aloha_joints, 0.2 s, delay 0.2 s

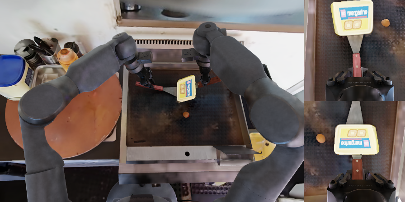R joints -113 -77 53 70 53 -24 -75, 559 -292 205, -3 -26 -96, 100 -9 0, 26. L joints 142 77 -89 -56 -63 20 66, 578 -61 129, -9 -45 -89, -99 16 2, 22. Camera 149 0 965, 39 -5 -92, -2 -100 5
[2.476, 1.337, -1.549, -0.978, -1.097, 0.344, 1.152, 0.21, -1.980, -1.335, 0.933, 1.221, 0.923, -0.425, -1.315, 0.26]

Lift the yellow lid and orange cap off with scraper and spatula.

[2.478, 1.357, -1.562, -0.996, -1.118, 0.394, 1.109, 0.00, -1.975, -1.347, 0.938, 1.217, 0.927, -0.432, -1.326, 0.00]
